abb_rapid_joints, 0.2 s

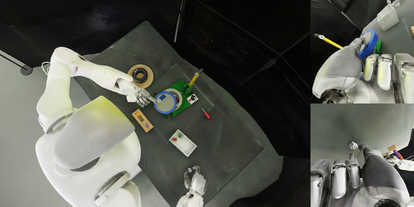R joints 104 -106 -55 106 -100 -19 8, 271 -386 31, 12 36 -92, -96 27 -2, 29, tips -50 -77 198, -46 -114 198, -27 -77 97, -7 -79 92, 11 -87 82. L joints 65 -57 -7 106 18 -14 -18, 374 38 100, 11 -99 -1, 1 1 -100, 31, tips -49 73 196, -49 113 195, -27 78 99, -5 79 94, 13 85 84. Camera 222 -158 1119, 14 19 -97, 75 -66 -2
T_ROB_R: MoveAbsJ [104.0,-105.9,-55.2,106.0,-99.6,-18.8,8.2], vmax, fine, tool0;
T_ROB_R: g_MoveTo 29.4;
T_ROB_R: Set_thumb [-49.7,-76.7,198.2];
T_ROB_R: Set_index [-46.4,-114.0,197.9];
T_ROB_R: Set_middle [-27.2,-76.9,96.6];
T_ROB_R: Set_ring [-7.4,-79.3,91.6];
T_ROB_R: Set_little [11.2,-86.6,81.5];
T_ROB_L: MoveAbsJ [64.7,-56.8,-6.7,105.8,18.4,-14.3,-18.4], vmax, fine, tool0;
T_ROB_L: g_MoveTo 30.8;
T_ROB_L: Set_thumb [-48.5,73.4,195.7];
T_ROB_L: Set_index [-48.6,113.1,195.1];
T_ROB_L: Set_middle [-26.6,78.0,98.6];
T_ROB_L: Set_ring [-5.5,79.5,93.6];
T_ROB_L: Set_little [12.5,85.4,84.1];

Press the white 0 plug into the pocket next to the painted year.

T_ROB_R: MoveAbsJ [105.1,-101.8,-60.0,103.5,-97.6,-23.2,7.6], vmax, fine, tool0;
T_ROB_R: g_MoveTo 27.0;
T_ROB_R: Set_index [-46.1,-113.1,197.6];
T_ROB_L: g_MoveTo 33.2;
T_ROB_L: Set_index [-48.6,113.0,195.1];
